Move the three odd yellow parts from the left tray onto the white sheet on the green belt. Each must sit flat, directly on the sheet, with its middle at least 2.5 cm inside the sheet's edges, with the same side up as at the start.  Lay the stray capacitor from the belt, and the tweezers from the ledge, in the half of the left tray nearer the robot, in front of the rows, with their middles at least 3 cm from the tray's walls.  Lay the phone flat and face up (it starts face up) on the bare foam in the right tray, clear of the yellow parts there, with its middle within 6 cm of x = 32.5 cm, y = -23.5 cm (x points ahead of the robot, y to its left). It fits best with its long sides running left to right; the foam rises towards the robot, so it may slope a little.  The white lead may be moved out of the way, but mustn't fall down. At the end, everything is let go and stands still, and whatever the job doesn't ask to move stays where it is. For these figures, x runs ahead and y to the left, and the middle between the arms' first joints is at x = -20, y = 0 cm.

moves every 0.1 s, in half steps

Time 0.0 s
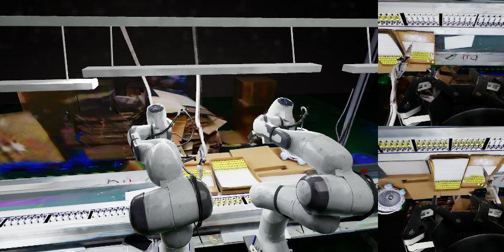C524 R598649519493587549401497490089e604610368 L460653503496588547401502488088e487608355

R511514494498500500460
R522526490496498499460
R551556479491496496460
R579582468485492495460
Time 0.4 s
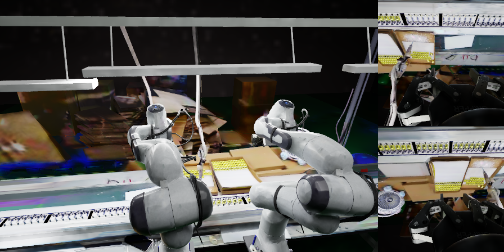C524 R601654518492588546401496489052e604610368 L460653503496588547401502488088e487608355

R602606458481492492466
R613618452479490492472
R616624449477490492488
R616624449478488490500
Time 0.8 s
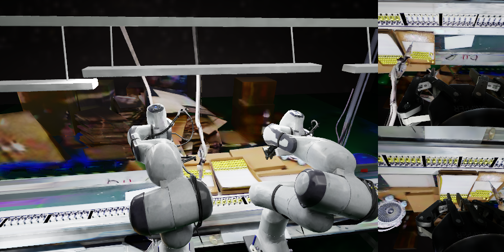C524 R617671511492593536401497485020e603609368 L460653503496588547401502488088e487608355

R617624451478488490500
R616624455478490490500
R618626459478490490500
R620630459478490490500
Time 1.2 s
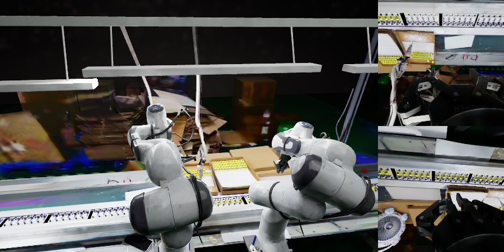C524 R633689503494596526402499481021e601602375 L460653503496588547401502488088e487608355

R622632458476488489500
R622632456475488491500
R622634456474488489500
R628632457474488489500
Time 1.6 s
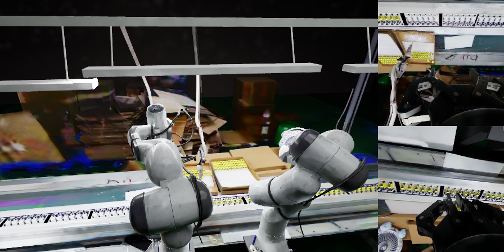C524 R646707497494598517403498477021e604593388 L460653503496588547401502488088e487608355

R624638460472488487500e565434708
R617644465470486486500
R601654474472486487500
R589660480478488488500
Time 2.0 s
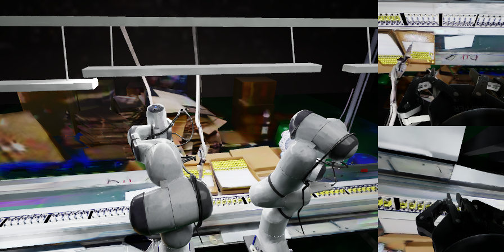C524 R659730491494600507404496473021e613585420 L460653503496588547401502488088e487608355

R582664485480492486500e467546891
R578672484483492483500e486586864
R560680483486494485500e516610814
R541692477490496490500e551628768
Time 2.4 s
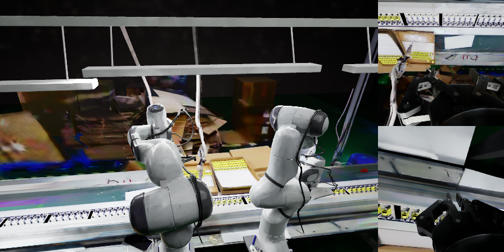C524 R667743492500600503404501470021e611587454 L460653503496588547401502488088e487608355

R524682472491496496500e570624711
R511662472492498500500e580614658
R506620481493498503500e568586604
R509568494
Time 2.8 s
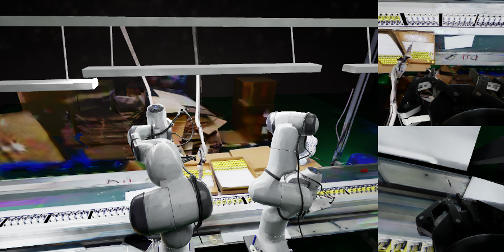C524 R668762487499600499405499469021e618600476 L460653503496588547401502488088e487608355

R515522509
R513494517505500497500
R509486516507500497500
R504486511507500497500
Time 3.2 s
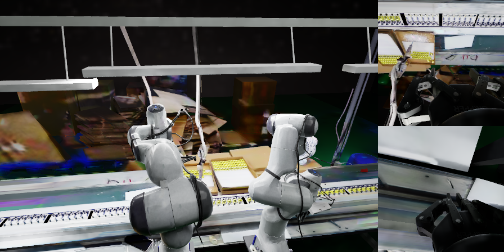C524 R670766488500600497405499469021e620603480 L460653503496588547401502488088e487608355

R502486509
R499488506
R498490502
R496494497
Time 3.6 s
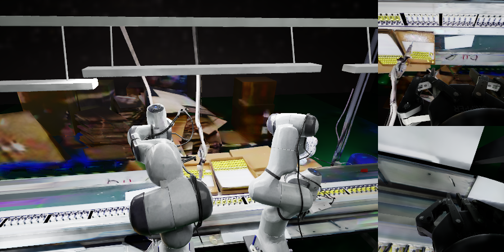C524 R670765489501600500405500469021e620603479 L460653503496588547401502488088e487608355

R495498493
R496500491
R495502493
R496500497
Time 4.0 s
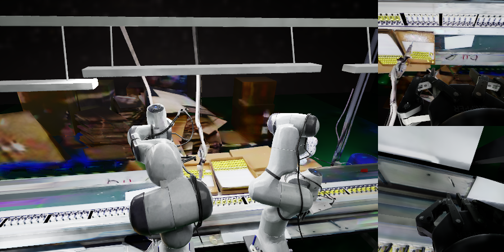C524 R670765489500600500405500469021e620602478 L460653503496588547401502488088e487608355

hold
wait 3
R500504498498494500500
R499510496498490500500
R500520492498476500500
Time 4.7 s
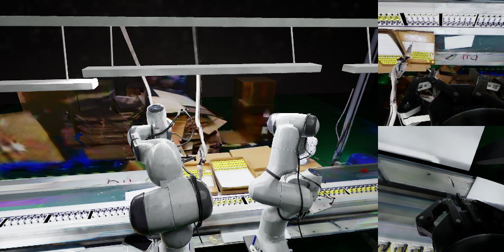C524 R670765489500600500405500467021e620602478 L460653503496588547401502488088e487608355

R501532486498464500500
R504542480498456500500
R507552475498452502500
R507560473496450501500
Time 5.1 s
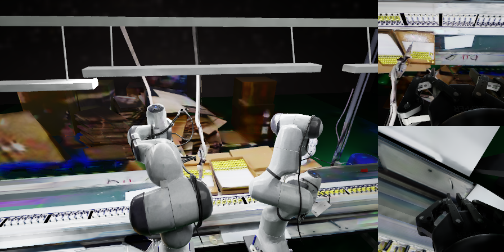C524 R668767486501600501417501445021e625603477 L460653503496588547401502488088e487608355

R508566477496450501500
R511566486496454501500e586554500
R512566492498458502500e589554492
R509560496497468504500
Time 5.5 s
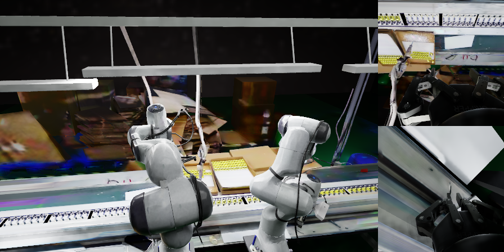C524 R668771483502600500430501428021e632606475 L460653503496588547401502488088e487608355

R509556498499476504500
R508556501497484504500e569548493
R505556507497490504500
R501554506
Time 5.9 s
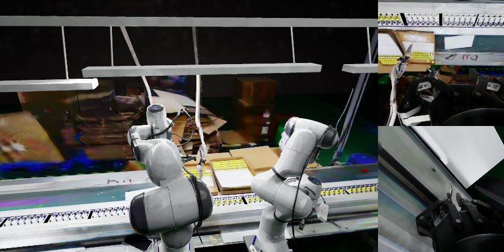C524 R670775482502600500440501420021e640609472 L460653503496588547401502488088e487608355

R497552504
R499552508e549546499
R498548512e545544498
R494546509499506504500
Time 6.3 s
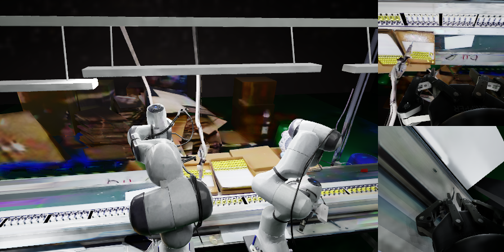C524 R671778483502600500440501420021e644612471 L459653503496588547401502488088e487608355

R488542500499506504500
R488538500
R487538502
R487538502
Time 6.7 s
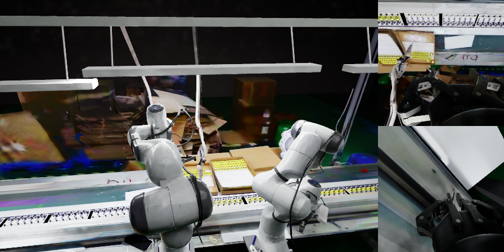C524 R671779483502600500440501420021e646613470 L459654503496588547401502488088e487608355

R487536504
R487534504
R489534506
R489532506
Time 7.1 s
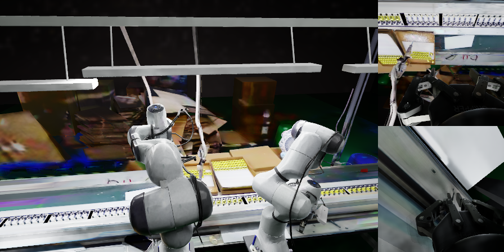C524 R670780482502600500440501420021e647614470 L459654503496588547401502488088e487608355

R491532504
R491530504
R497524504
R501516504
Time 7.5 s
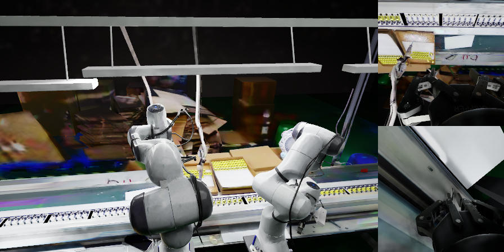C524 R669783482500600499439500421021e649616470 L459654503496588547401502488088e487608355

R505506505
R504506503
R504506503
R504506503
R504506503
R504506503
R504506503
R504506503
R504506503
R504506503
R504502503
R504500503
R504500503500500500487
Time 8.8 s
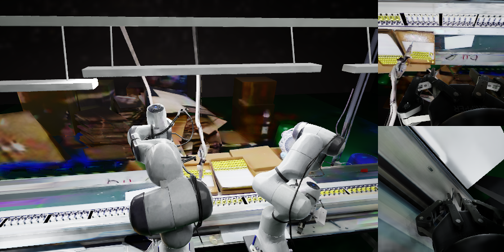C524 R669783483500600499438500421021e649616470 L459654503496588547401502488088e487608355

R504500503500500500487
R504500503500498500487
R500500500500500500500
R500500500
